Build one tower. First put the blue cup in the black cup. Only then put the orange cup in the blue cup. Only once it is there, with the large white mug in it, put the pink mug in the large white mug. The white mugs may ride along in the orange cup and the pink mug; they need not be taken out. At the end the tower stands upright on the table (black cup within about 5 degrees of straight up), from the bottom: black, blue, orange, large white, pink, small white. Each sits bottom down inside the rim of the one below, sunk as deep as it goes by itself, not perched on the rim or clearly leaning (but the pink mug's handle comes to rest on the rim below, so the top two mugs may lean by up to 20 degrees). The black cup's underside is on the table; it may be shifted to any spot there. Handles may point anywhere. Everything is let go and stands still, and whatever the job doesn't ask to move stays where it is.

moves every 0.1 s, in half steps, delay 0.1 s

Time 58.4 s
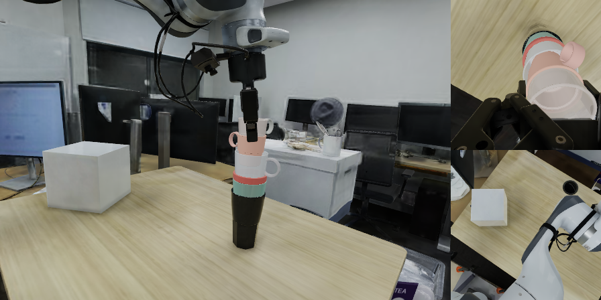C512 R513525385514599499510500600062e402444322

R501498504
R501496504
R501496504
R501496504
R501496502
hold
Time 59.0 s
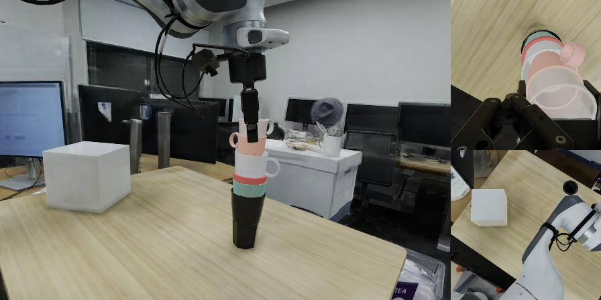C512 R514525385515599499509500600062e402444322

hold
hold
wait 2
R500502500499500502525
R500500500499500502525
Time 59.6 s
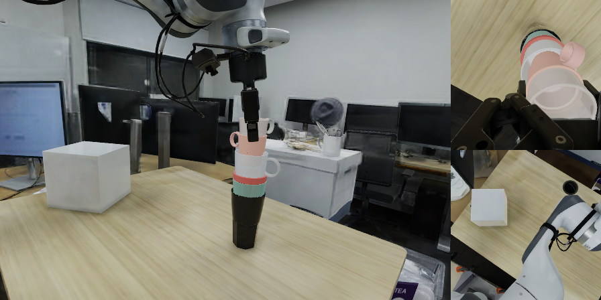C512 R514524385515599499509500600062e403444322

R500500500499500502525
R498500499499500502519
R498500499500500500511
hold
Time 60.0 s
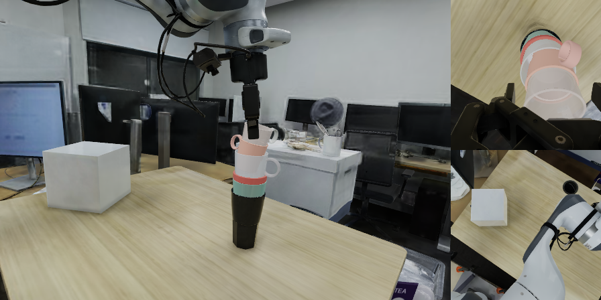C512 R514524385514599499510500600086e403445322

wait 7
R496480499
R496458499
R492420500
R489388499
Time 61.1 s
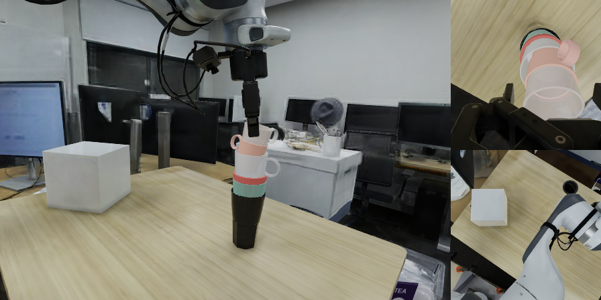C512 R514522385515599499510500600087e402444322

R485376500
R484380502
R487420504502498506500
R491458505502496508500
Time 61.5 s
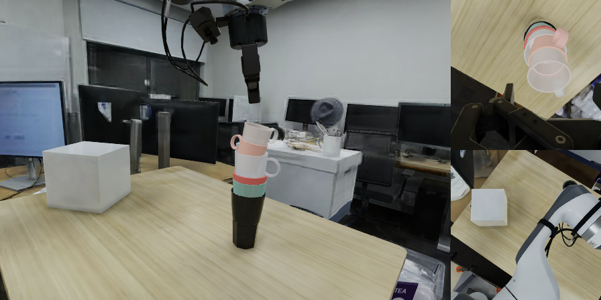C512 R513505384517599497512501599087e400443323

R495486505504496507500
R498500507504494507500
R498502507504494507500
R498502507504494505500
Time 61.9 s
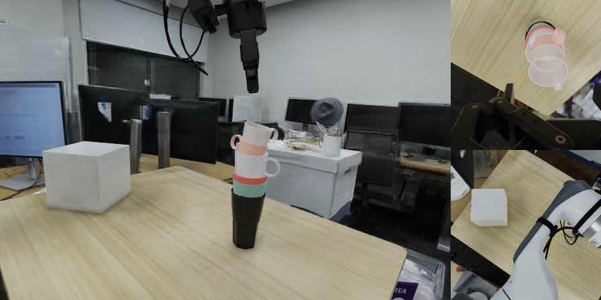C512 R512502384516599497512502599087e399443323

R500500506504496505500
R501498504
hold
hold
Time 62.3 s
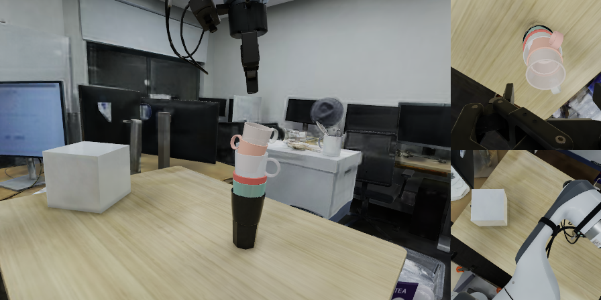C512 R512502385514599498510500600087e400443323

hold
hold
hold
hold
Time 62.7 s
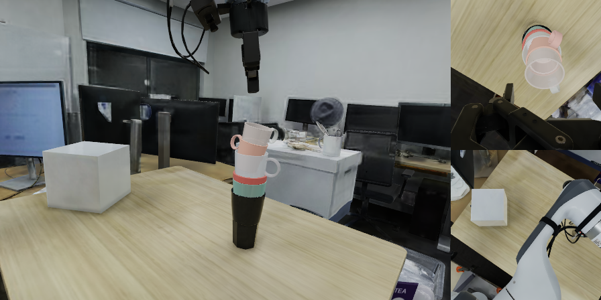C512 R512502385513599499509500600087e401444324

hold
hold
hold
hold
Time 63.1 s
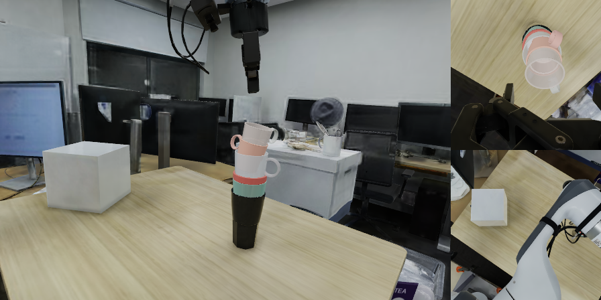C512 R512502385513599499510500600087e401444324

hold
hold
hold
hold
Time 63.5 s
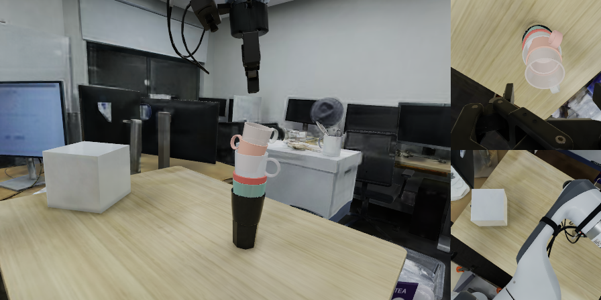C512 R512502385513599499510500600087e401444324

hold
hold
hold
hold
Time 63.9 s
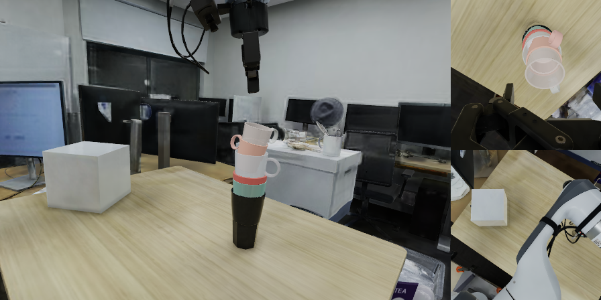C512 R512502385513599499510500600087e401444324

done
